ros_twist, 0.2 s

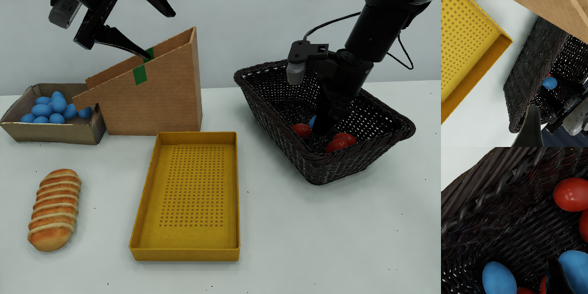R 481 -150 71, 5 21 -98, 96 -29 -1, 32. L 480 116 237, 23 -63 -74, 65 -47 60, 64. Camera 29 13 416, 75 2 -66, 1 -100 -2

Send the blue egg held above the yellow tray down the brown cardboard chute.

right_twist: {linear: {x: -0.016, y: 0.061, z: 0.084}, angular: {x: 0.34, y: 0.14, z: -0.31}}
right_gripper: {position: 0.021}
left_twist: {linear: {x: -0.029, y: -0.006, z: -0.005}, angular: {x: -0.21, y: 0.14, z: 0.10}}
left_gripper: {position: 0.064}
